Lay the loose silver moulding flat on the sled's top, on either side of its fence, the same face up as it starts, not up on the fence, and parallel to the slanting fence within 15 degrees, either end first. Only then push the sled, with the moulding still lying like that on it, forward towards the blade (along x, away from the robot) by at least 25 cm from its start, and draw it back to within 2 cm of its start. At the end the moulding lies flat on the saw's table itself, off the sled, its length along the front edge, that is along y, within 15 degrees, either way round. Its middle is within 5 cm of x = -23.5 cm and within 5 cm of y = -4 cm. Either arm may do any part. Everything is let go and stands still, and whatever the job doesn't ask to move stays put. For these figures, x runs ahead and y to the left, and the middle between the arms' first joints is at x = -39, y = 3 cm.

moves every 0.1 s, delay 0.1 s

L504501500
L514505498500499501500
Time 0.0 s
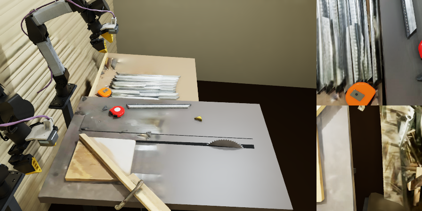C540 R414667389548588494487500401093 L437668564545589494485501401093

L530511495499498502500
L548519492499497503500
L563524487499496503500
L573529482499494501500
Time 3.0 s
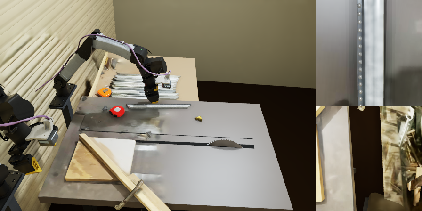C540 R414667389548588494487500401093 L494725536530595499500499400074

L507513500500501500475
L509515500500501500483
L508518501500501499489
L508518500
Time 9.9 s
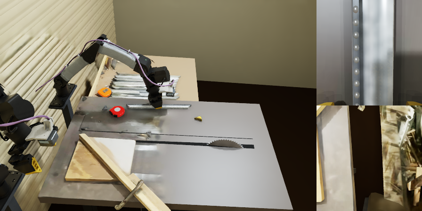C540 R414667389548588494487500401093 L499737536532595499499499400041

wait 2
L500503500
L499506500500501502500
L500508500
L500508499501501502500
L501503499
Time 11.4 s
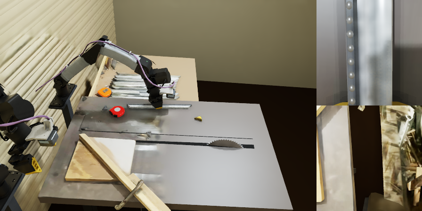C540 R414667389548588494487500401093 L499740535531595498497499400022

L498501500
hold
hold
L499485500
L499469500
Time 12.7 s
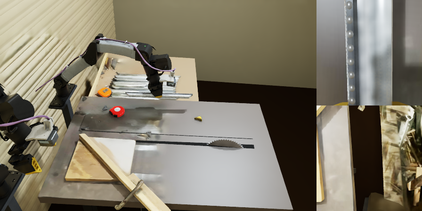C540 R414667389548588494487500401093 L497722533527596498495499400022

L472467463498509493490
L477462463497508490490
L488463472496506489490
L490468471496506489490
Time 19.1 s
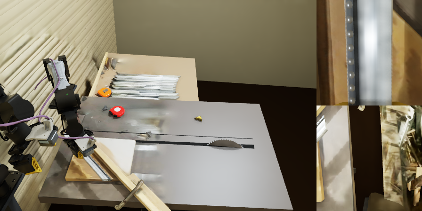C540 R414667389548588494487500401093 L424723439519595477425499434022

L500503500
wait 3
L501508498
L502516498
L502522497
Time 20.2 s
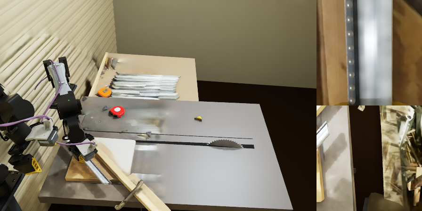C540 R414667389548588494487500401093 L424730440518596478425500434022

L504515494
L504516494
L504516494
L504518495
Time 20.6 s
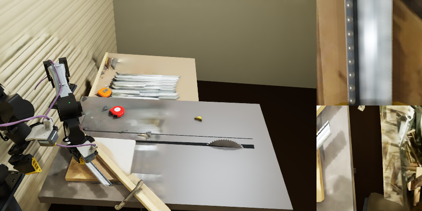C540 R414667389548588494487500401093 L424732439519595477425499434022

L503519497
L502518498
L502516498
L503515497
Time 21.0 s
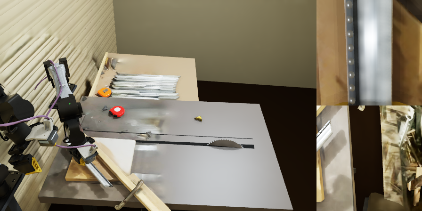C540 R414667389548588494487500401093 L424733438520595476425499434022

L502515498
L502515499
L501514500
L501513501
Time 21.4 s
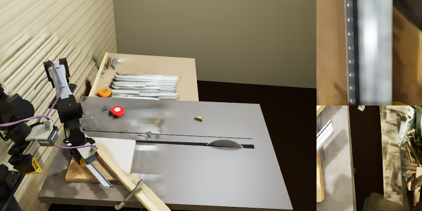C540 R414667389548588494487500401093 L425734437520595475425499434022

L500508501
L501502501
hold
hold
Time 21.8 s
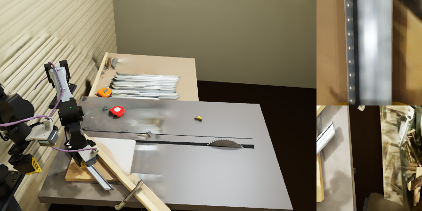C540 R414667389548588494487500401093 L425736437520595477425499434022

L499500500500500500524
L499500500500500500524
L500500500500500500519
hold
hold
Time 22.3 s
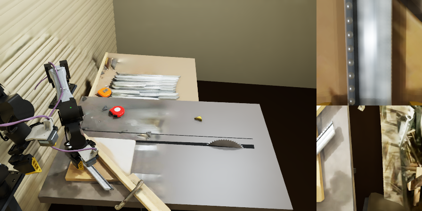C540 R414667389548588494487500401093 L425736437520595476425499434044

hold
L500487499
L502473498
L503458498
L504448499
L507457516
L511471533504500502500
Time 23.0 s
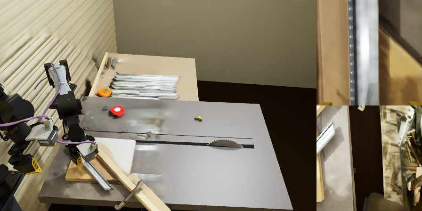C540 R414667389548588494487500401093 L427724433522593471424498434044

L509487536506500503500
L513480539502500501505
L514469536495501498505
L510465528493502497500
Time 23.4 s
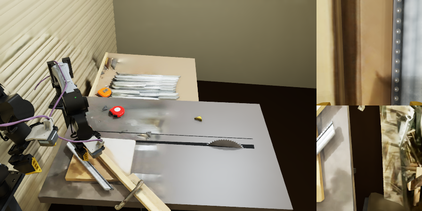C540 R414667389548588494487500401093 L430728445519597482426502433047

L505466522487502493500
L496472519484503490500
L491478517486503492500
L490476509483502490500
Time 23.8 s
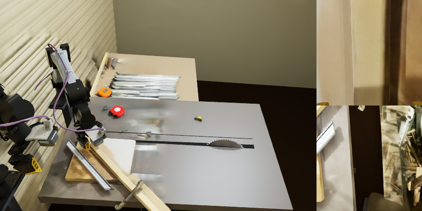C540 R414667389548588494487500401093 L429728459520596482425503434048

L488476505480502488500
L487478507483501489500
L488479506483501488500
L490480500482501488500
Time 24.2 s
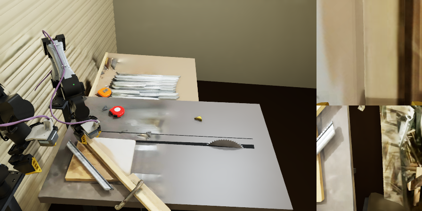C540 R414667389548588494487500401093 L423730467525593474425502434048

L490484502484500490500
L496487496486499492500
L501488490487499493500
L502490490488499494500
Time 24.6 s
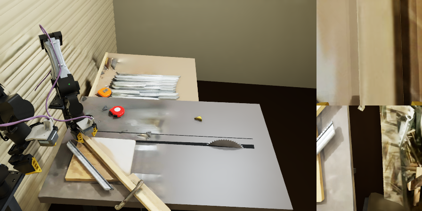C540 R414667389548588494487500401093 L419733472530590468424502435048

L501488491489499495500
L502487490490499495500
L502486489491499496500
L501489491493499497500
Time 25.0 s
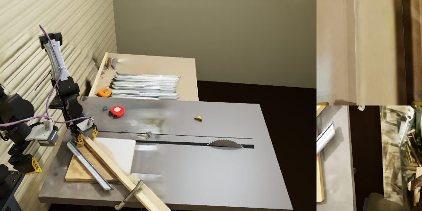C540 R414667389548588494487500401093 L419736471533587464424502435048

L501492493494499498500
L500495494494499498500
L500497495495499498500
L499497496496499499500
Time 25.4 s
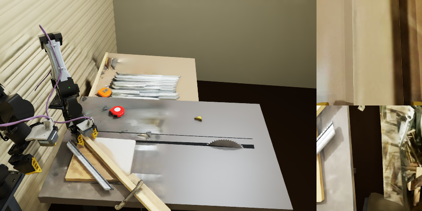C540 R414667389548588494487500401093 L420736470534586461424501435048

L499497497
L498497498
L498497498
L498497498
L498497498
L498497498
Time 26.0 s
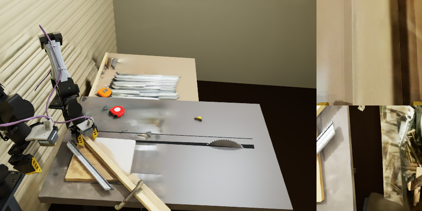C540 R414667389548588494487500401093 L420736470535585460424501435048

L499497499
L499497499
L499497500
L499497500
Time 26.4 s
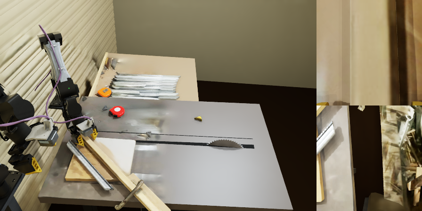C540 R414667389548588494487500401093 L420736469535584460425500434048

L499497500
L499497500
L499497500
L499497500
L499497500
L500497500
L500497499
L500497499
L500497499500500500460
L500498499500500500460
L501499500500500500472
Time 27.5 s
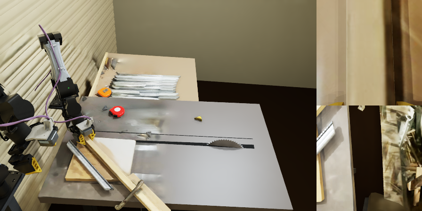C540 R414667389548588494487500401093 L419736469535584459425499434028

L502498501501500499474
L502498501501500499474
L502499501501500499474
L512500500
L523501499
L535501496
L548501494
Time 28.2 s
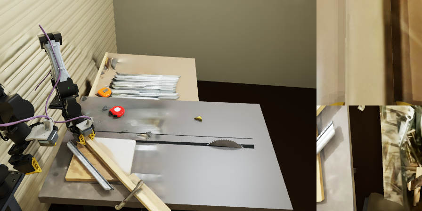C540 R414667389548588494487500401093 L420736469535584459425499434027

L555500494
L555501494
L554500494
L555500494
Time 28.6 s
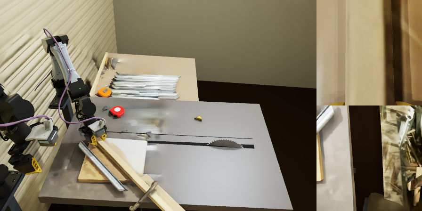C540 R414667389548588494487500401093 L434735468535585460425500434027

L543501494
L543500494
L546501494
L554500494
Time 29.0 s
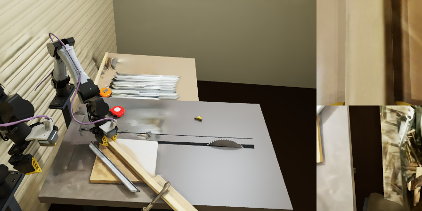C540 R414667389548588494487500401093 L445735467534585461425500434027

L545500495
L545500494498501498490
L548501494498501498490
L557500493497501498490
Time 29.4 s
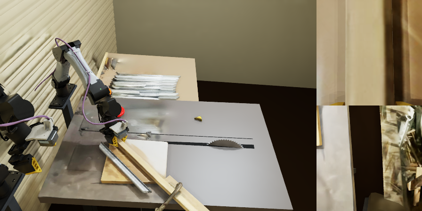C540 R414667389548588494487500401093 L456735466534586462425500434027

L547500494497501498490
L544500494497501498490
L543501494497501498490
L546500494496501497490
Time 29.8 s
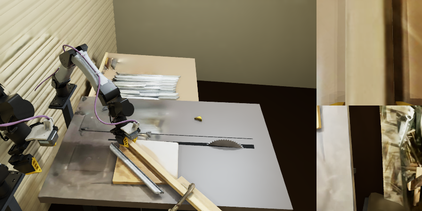C540 R414667389548588494487500401093 L468735465533587463425500434027

L542500494496501497490
L535501495496501497490
L532501495496501497490
L529501495496501497490
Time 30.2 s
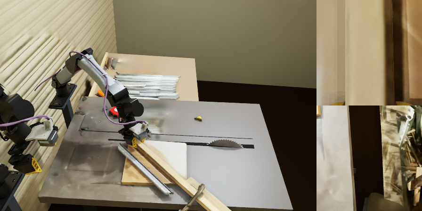C540 R414667389548588494487500401093 L476735464533587463425500434027

L528501495496501497490
L526501495496501497490
L525501495496501497490
L524501495496501497490
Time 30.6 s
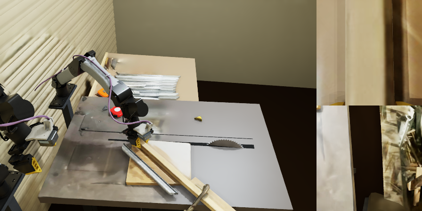C540 R414667389548588494487500401093 L480735464533587463425500434027

L524501495496501497490
L521501496496501497490
L518501496496501497490
L516501496496501497490
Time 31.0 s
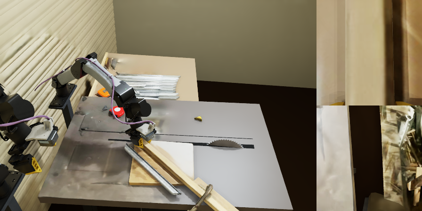C540 R414667389548588494487500401093 L483735464533587463425500434027

L516501496496501497490
L515501496496501497490
L515501496496501497490
L514501496496501497490
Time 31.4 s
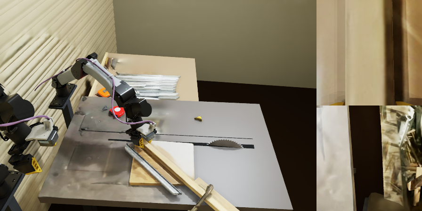C540 R414667389548588494487500401093 L483735464533587463425500434027

L512501496496501497490
L510501496496501497490
L508501496496501498490
L506501496497501498490
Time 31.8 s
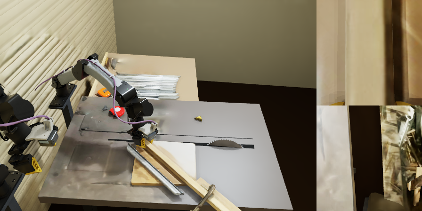C540 R414667389548588494487500401093 L485735463534586462425500434027

L504501497
L502501497
L500501497
L498501497
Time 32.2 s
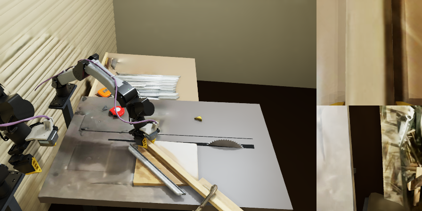C540 R414667389548588494487500401093 L487735463535585460425500434027

L497501498
L496502498
L496502498
L496502498
L496501498
L496501498
L485502499
L474502500
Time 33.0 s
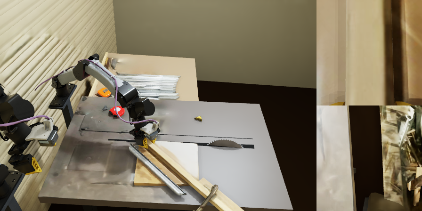C540 R414667389548588494487500401093 L488735463536584459425500434027

L459502502
L448502506503500504490
L438503507505500505490
L449503506506500506490
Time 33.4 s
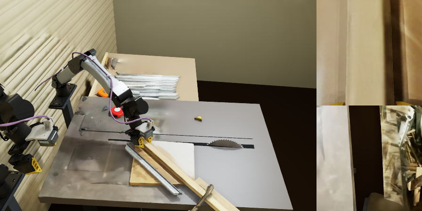C540 R414667389548588494487500401093 L482735464540580455425500434027

L448502506506500506490
L444502507506500506490
L433503508506500506490
L442502507507500507490
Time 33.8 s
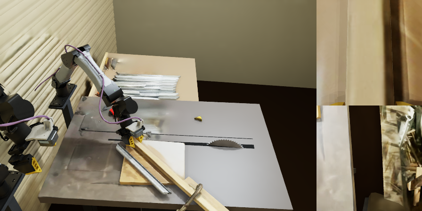C540 R414667389548588494487500401093 L472735465540580455425500434027

L443502507507500507490
L440502507507500507490
L431503508507500506490
L440502508507500506490
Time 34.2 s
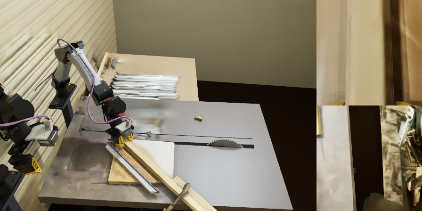C540 R414667389548588494487500401093 L460735466540580455425500434027

L440502508507500506490
L438502508506500506490
L432502508506500506490
L442502507506500506490
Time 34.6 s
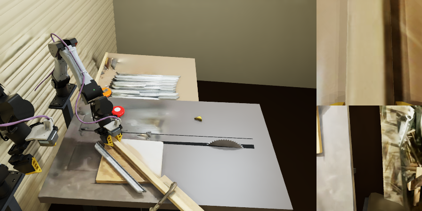C540 R414667389548588494487500401093 L448735467540580455425500434027

L443502507506500506490
L440502507505500505490
L432502508505500505490
L444502507505500505490
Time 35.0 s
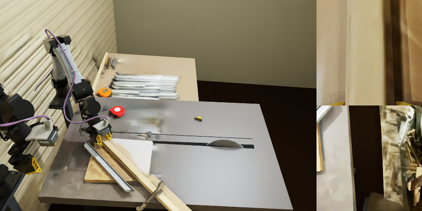C540 R414667389548588494487500401093 L436735468539581456425501434027

L453501507505500505490
L458501506505500505490
L454501506505500505490
L452501507504500504490
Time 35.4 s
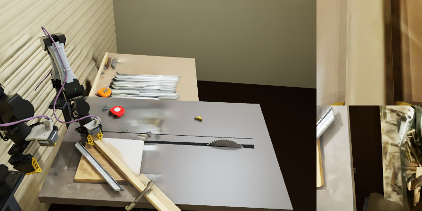C540 R414667389548588494487500401093 L427735468539581457425501434027

L452501507504500504490
L453501506504500504490
L462501505504500504490
L476501505504500504490
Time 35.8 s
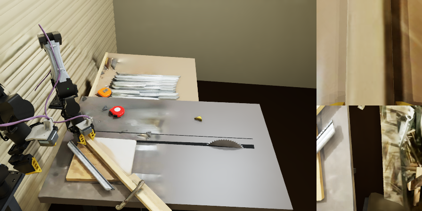C540 R414667389548588494487500401093 L419736469539582457425501434027

L484501504504500504490
L487501503504500504490
L490500503504500504490
L492500502504501504490
L495500502504500504490
L498500502504500504490
L501500501504501504490
L499500500504501504490
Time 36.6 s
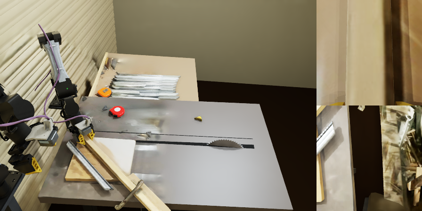C540 R414667389548588494487500401093 L419736469538582457425501434027

L497500500503501503490
L494500501503501503490
L494500502503501503490
L493500501503501503490
